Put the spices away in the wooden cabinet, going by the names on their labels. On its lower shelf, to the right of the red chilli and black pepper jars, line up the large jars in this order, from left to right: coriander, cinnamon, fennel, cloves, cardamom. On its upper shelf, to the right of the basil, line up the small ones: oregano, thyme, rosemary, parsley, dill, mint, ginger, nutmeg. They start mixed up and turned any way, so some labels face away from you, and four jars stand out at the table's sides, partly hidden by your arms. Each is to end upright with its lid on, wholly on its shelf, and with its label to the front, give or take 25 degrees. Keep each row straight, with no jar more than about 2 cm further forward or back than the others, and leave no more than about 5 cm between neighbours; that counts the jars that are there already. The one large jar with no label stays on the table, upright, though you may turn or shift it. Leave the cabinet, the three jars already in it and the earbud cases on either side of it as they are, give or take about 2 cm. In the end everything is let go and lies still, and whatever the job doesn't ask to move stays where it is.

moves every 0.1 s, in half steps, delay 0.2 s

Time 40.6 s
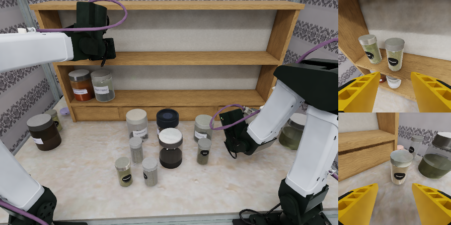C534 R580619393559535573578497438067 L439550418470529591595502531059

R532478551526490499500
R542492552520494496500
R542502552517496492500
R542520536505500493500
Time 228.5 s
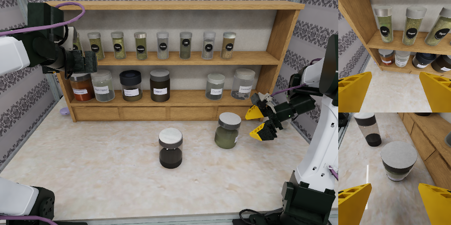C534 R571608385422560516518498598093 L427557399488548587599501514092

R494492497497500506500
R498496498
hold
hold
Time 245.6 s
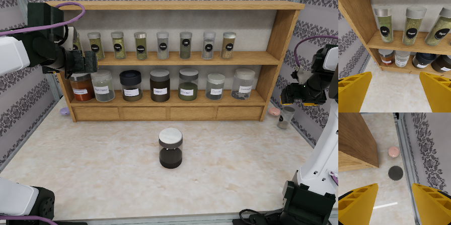C534 R623600408511584552599496486067 L427557399488548587599501514092

R491538493489498509500
R493538495489498509500
R493538495489498509500
R493534495491498507500
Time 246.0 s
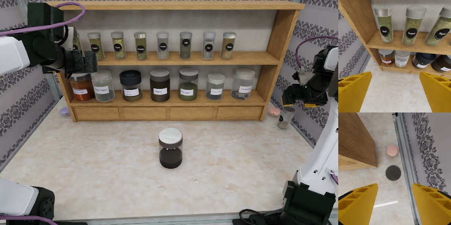C534 R624601408510585551599497486067 L427557399488548587599501514092

R496524496494500505500
R498510498
R500506498
R500506498
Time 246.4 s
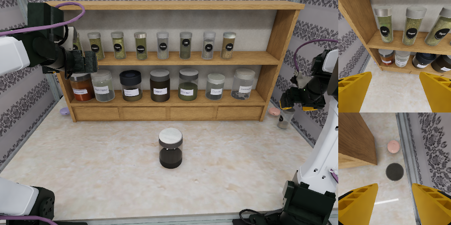C534 R623604407507588548599499487067 L427557399488548587599501514092

R500506498
R500506498
R500506498
R500506498
R500504498
R500504498
R500504498
R500504498
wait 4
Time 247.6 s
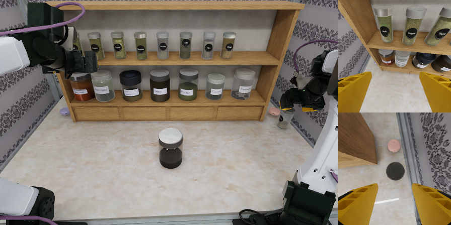C534 R623605407507588547599499487067 L427557399488548587599501514092

R511514525508500495500
R519528548513502493500
R520546560513502493500
R515552563510502495500
R503550544502500498500
R493548527496500500500
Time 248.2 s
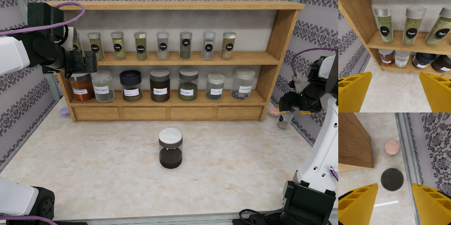C534 R625610411508587549599499486067 L427557399488548587599501514092

R490524519
R492504519
R496490517
R498488516
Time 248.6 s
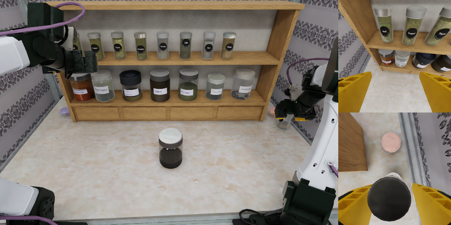C534 R625621413506589546599501486067 L427557399488548587599501514092

R498490514504500496460
R496490515504500496460
R497490512502500498460
R501490510502500498460
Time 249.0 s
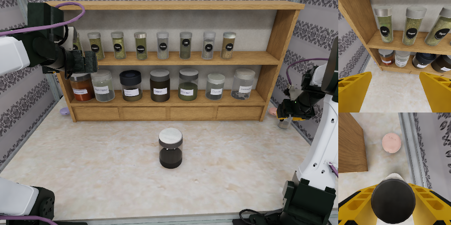C534 R625621414506588546599500486045 L427557399488548587599501514092

R505490510502500498460
R505490510504500498460
R498466496500496500490
R490444479498492502490
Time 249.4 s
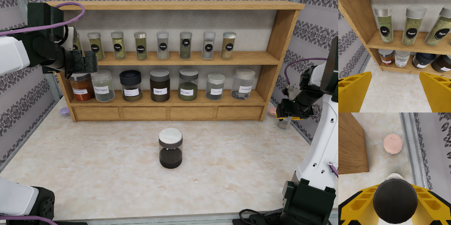C534 R624621414506589546599500486043 L427557399488548587599501514092

R480428460502480500490
R467418439508466497490
R439422420512446495490
R417444402510432497490
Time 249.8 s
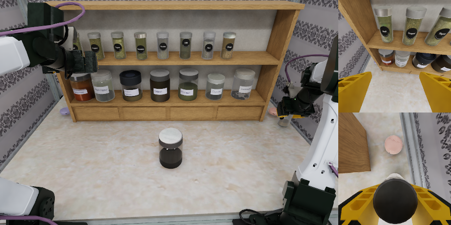C534 R624619414506589545599500487043 L427557399488548587599501514092

R400484430504426500490
R390512467498426502490
R415532497500446502490
R436546507504464502490
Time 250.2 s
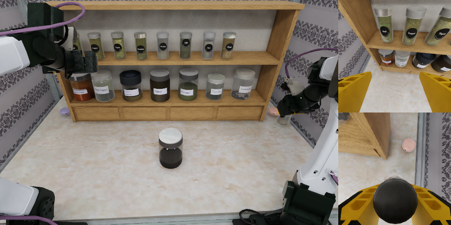C534 R616608405498586551599496512043 L427557399488548587599501514092

R458564486495480507490
R473572471487490511490
R479548472491492509490
R482526480495492507490
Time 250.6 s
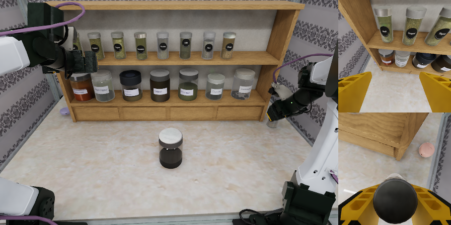C534 R606613406489586549595495530043 L427557399488548587599501514092

R484512486499494506525
R487508489501492506525
R487510487501492506522
R485510488499492506500
